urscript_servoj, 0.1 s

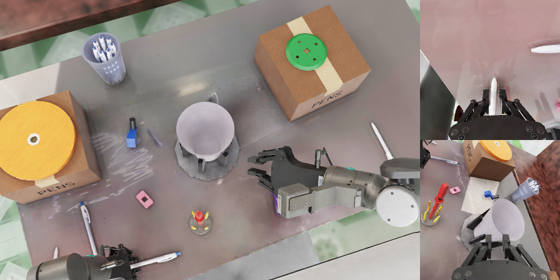R joints 9 69 -72 -120 -2 4 -12, 271 -85 230, 56 68 -48, 79 -25 56, 17. L joints 22 21 7 -91 -128 3 66, 188 200 13, -2 -35 -94, 100 -7 0, 16. Camera 117 51 1045, 27 -9 -96, -32 -95 0
servoj([0.1611, 1.2038, -1.2617, -2.0953, -0.0414, 0.0659, -0.2117]) # right
rq_move(197) # right
servoj([0.3925, 0.3611, 0.1234, -1.5938, -2.2268, 0.0551, 1.1454]) # left
rq_move(199) # left

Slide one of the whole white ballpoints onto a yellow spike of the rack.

servoj([0.1736, 1.1935, -1.2491, -2.1009, -0.0403, 0.0383, -0.2135]) # right
rq_move(193) # right
servoj([0.3910, 0.3754, 0.1386, -1.5920, -2.2406, 0.0415, 1.1350]) # left
rq_move(200) # left
